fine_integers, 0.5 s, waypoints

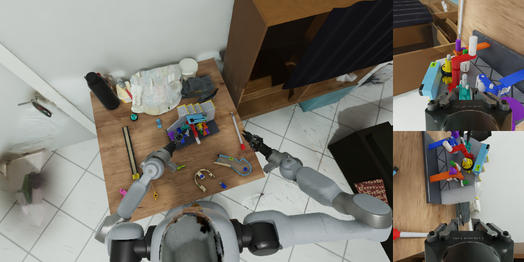R 460 -294 174, 77 57 -28, 34 0 94, 26. L 501 20 167, 75 -53 -40, -17 42 -89, 22. Camera 78 -21 1264, 36 -2 -93, -8 -100 -1
46000,-29410,17368,11971,18687,15563,2571,50149,1960,16732,-7634,20755,-11953,2178

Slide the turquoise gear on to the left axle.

46006,-29418,17367,11978,18694,15540,2622,51693,2508,16706,-7483,20725,-12002,0
